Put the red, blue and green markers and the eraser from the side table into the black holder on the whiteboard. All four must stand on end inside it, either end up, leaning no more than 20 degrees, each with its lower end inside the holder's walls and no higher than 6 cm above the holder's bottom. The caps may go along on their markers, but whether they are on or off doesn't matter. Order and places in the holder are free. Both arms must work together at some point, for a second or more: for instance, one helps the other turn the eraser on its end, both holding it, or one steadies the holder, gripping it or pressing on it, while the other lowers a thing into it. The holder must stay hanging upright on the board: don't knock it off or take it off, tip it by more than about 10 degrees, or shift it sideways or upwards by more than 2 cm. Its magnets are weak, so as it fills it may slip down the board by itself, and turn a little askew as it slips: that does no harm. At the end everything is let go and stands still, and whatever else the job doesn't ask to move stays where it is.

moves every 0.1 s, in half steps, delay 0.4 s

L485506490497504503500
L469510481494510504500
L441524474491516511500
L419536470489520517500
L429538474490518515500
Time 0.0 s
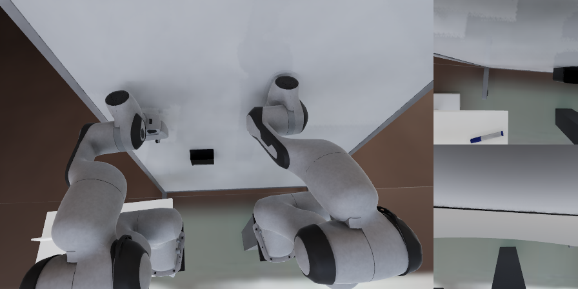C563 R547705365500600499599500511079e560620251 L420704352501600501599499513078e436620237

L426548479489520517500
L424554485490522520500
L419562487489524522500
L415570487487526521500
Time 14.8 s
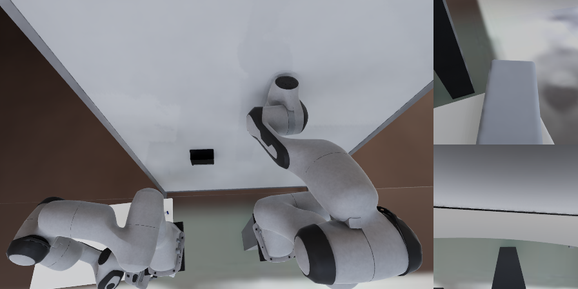C563 R547705365500600499599500511079e560620251 L420817240562577486478500402078e350694268

L506514500
L502508501
L499506502
L499506502
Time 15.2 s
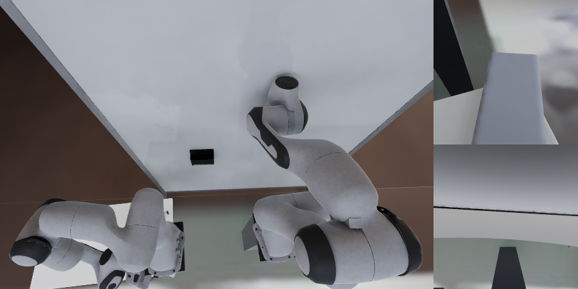C563 R547705365500600499599500511079e560620251 L421820240562577486479499402078e350697268

L499506502
L499506502
L499504502
L499504502
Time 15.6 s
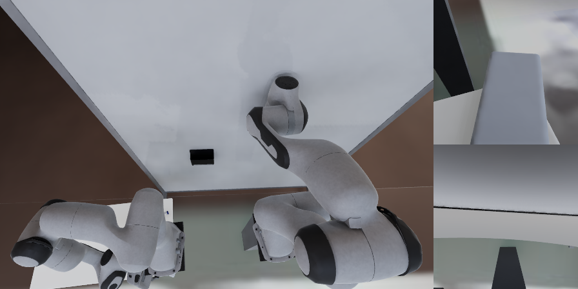C563 R547705365500600499599500511079e560620251 L421821240563577487480499402078e350698267

L499504502
L499504502
L499504502
L499504502
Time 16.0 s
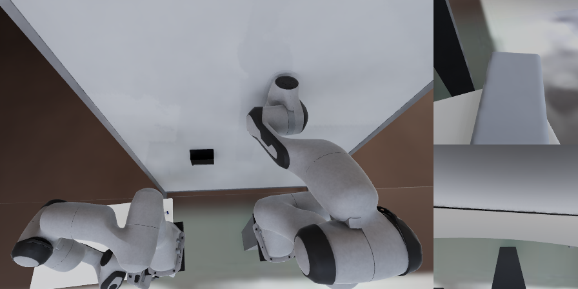C563 R547705365500600499599500511079e560620251 L421821240563577487480500402078e350698267

L499504502
L499504502
L499498502
L499494502
L499494502
L499494502
L499494502
L499494502
L500494500500502500460
L500494500500502500460
L499494497500502500460
L499494497500502500460
L499494497500502500460
L499494497500500500460
L499494497498500499460
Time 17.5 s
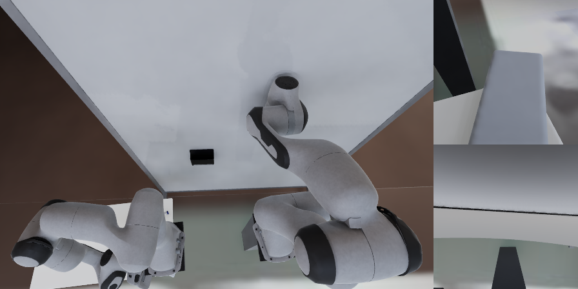C563 R547705365500600499599500511079e560620251 L421821240563577488480500402043e350698267

R499504482496504505460 L499480497
R500510463492506510460 L501466498
R495520438484512519460 L479450509496494505490
R490528416480516529460 L455438521494488509490
R486534412480516533481 L439430540496486511490
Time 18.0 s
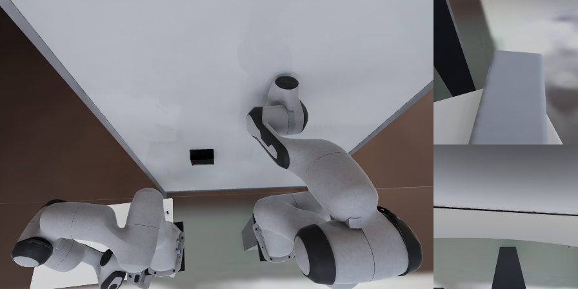C563 R547705365500600499599500511062e560620250 L421821240563577488480500402043e350697267

R480536416482514534500 L430428556498488514490
R477538422484512535500 L433430564499490513490
R474540431487512533500 L444436575504494512490
R472542437488512534500 L453440580506498511490
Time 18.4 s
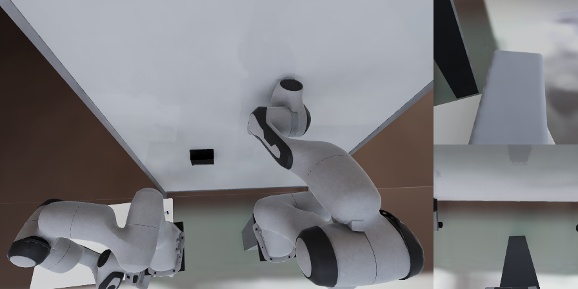C563 R547709357490599489599510503000e561621248 L418815241562577490485500401043e350692268

R469542442488512534500 L459444585510502513490
R475532455491508529500 L472456569507502509490
R473532459491508529500 L477458573509504510490
R472534463491510529500 L479458578513506512490
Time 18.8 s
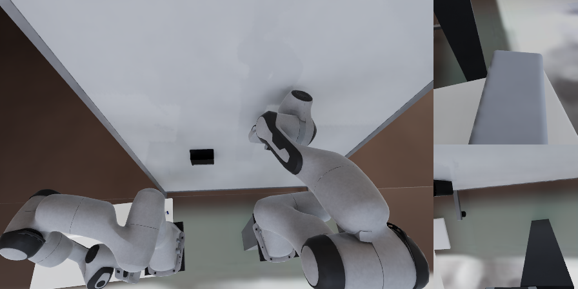C563 R544715348475595483597524494000e564624244 L408807250558581495487503401043e352679273

R468540461489512532500 L479458589517510511490
R473534470493510527500 L484464573513510510490
R472538474493510527500 L487464576514514512490
R470542477491512527500 L489464580518518514490e530434501
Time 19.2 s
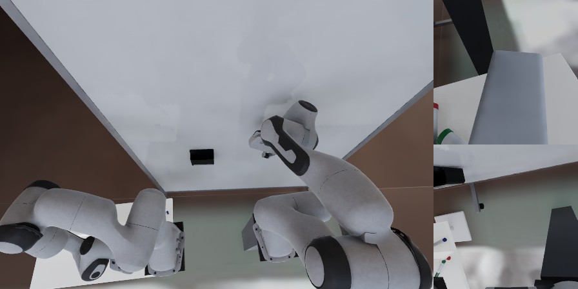C563 R542720342462590479592536486000e566624243 L403801260554584499484510402043e354670276

R467550476490514530500e372464561 L492462589519520516490
R480546481491510522500e347464565 L494468569516516515490
R488556482487512521500e306464597 L497468568517518516490
R489562480484514524500 L498468568519518518490
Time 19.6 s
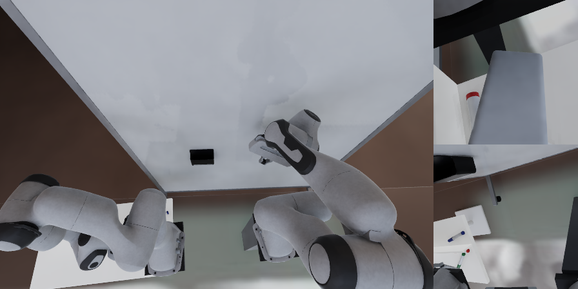C563 R538724337449583477586547479000e563624244 L400797272550586505478518404043e357662278

R484564481482516529500 L501466578520520519490
R477562482483516532500 L507466585522522520490
R472558484482518534500 L511466591523524522490
R467556487484518535500 L514468590522524522490
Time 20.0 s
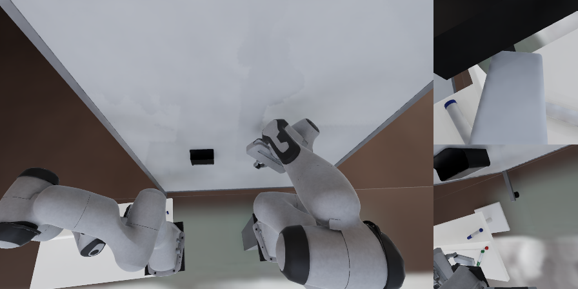C563 R533730335438576478578555472000e545621252 L400793284546589508468525409043e361656279

R463554491483520536500 L519470587522522522490
R457554494484520539500 L522472584520522521490
R457554495484522539500 L525474583520522521490
R455556499483524536500 L532474582520522521490
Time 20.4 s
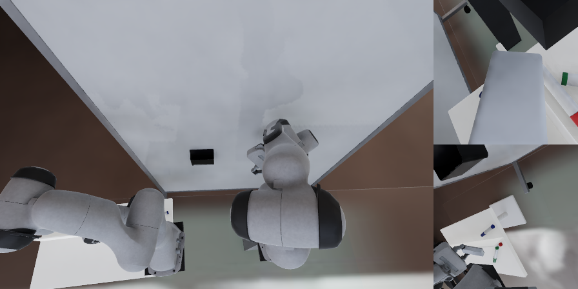C563 R531739332428565478568562460000e530619269 L401789299540591514454533417042e364650276

R454558503483524536500 L536476581520524521490
R451556508483524536500 L539478580520524521490
R460540514488518530500 L528484554513518516490
R458538520490520530500 L535488553514518514490
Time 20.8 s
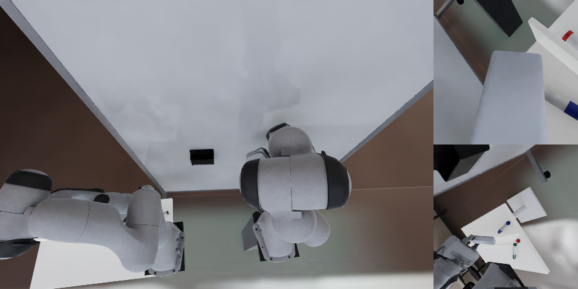C563 R526746330418553481555567449000e539616287 L406786312533592520442537427042e365647272

R457538521490522530500 L542490558516520515490
R457544521488526530500 L550490568519522518490
R465536518490522524500e626568598 L542492558516516513490
R464540520488524523500e621580596 L550492559517514511490
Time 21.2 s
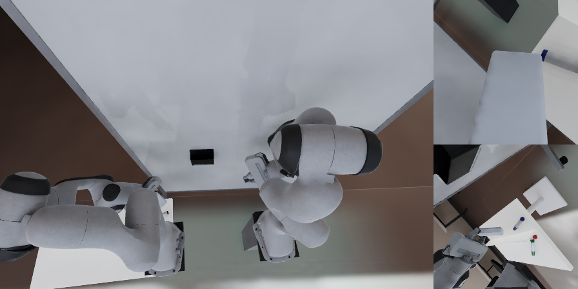C563 R521752329410541485542568440000e560617305 L411783323528593523431536437042e366646271

R461542521487526523500 L554490563519514512490
R457548521487526523500 L564488571520516515490
R461542517488520519500 L555490561518512509490e488522534
R458544518488520519500 L560486559518514509490e493516545
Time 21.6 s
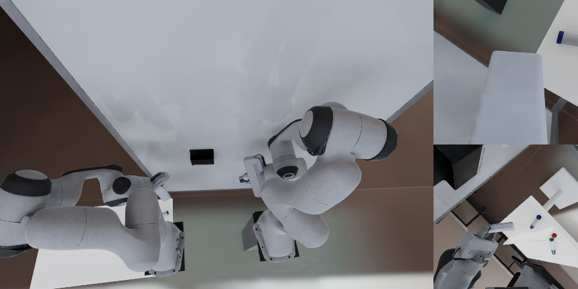C563 R517757331405530492528569433000e577624317 L418781330523594526421533449042e366647273

R457546521486522518500 L566486561519516512490
R454550524485526520500 L575482567520518515490
R460544519487520516500 L566484557517512511490
R458546520487522516500e548606562 L571478554519512512490
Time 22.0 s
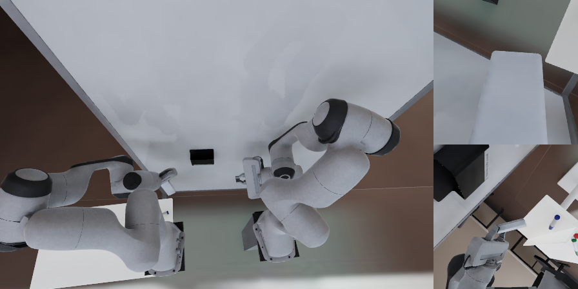C563 R513761333402521500514566426000e588634327 L426779338520593531414532460042e365649277

R457546521485524516500 L572472552521514513490
R453548526483526515500 L580466554524516514490
R459540520488522513500 L566472546520510510490
R458538524488524514500 L569466543522510511490e532482554
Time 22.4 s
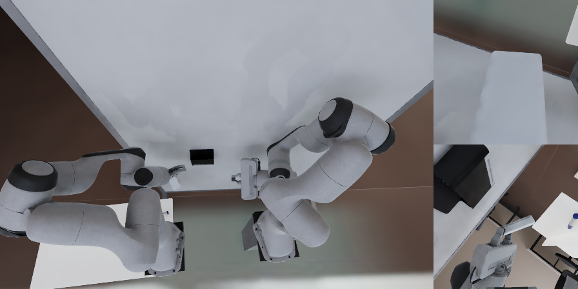C563 R508765336401513509501561421000e596646334 L435776345516592535408527471042e366649284

R457538528486526514500 L572460542525508512490e541472553
R453538531483530515500 L578450542528510516490
R461534523488524513500 L560458533523506513490
R458534524487524512500 L556450527524506516490
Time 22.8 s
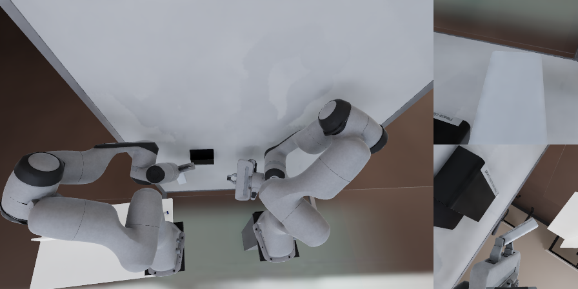C563 R503769338402509519489555417000e601657340 L445772350513590541404522482042e368648291

R457534528484528513500 L552444525525504519490
R452534533482530512500 L556434527529504520490
R446534537480534513500 L558426523532502522490e601412511
R443532535480534513500 L553428519531500519490e606410504
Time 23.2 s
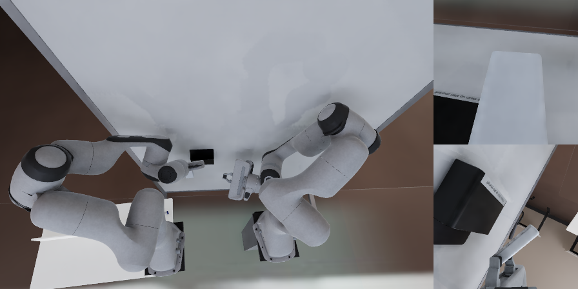C563 R498772342405505529477548415000e603667344 L455766354511586549402517492042e373645296

R443528533482532512500 L543436515529498518490
R445524534480532511500 L530448512526496517490
R452520533481530510500 L522456511523494513490
R458518530484528509500 L517464511519494507490
